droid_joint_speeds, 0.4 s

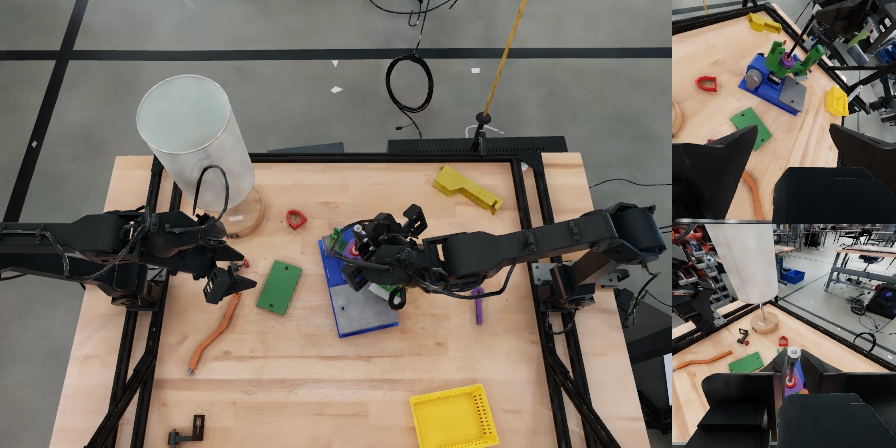R joints 8 96 77 -27 44 36, 64 -18 249, 62 59 -51, 69 -73 0, 13. L joints 2 45 40 -36 1 -38, -1 199 216, 0 -76 -65, -77 -41 49, 79. Camera -271 15 1049, 40 1 -92, 1 -100 -1

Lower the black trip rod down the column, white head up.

[0.01, -0.01, -0.10, 0.12, 0.02, -0.01, 1.00, 0.00, 0.00, 0.00, 0.00, 0.00, 0.00, 0.01]
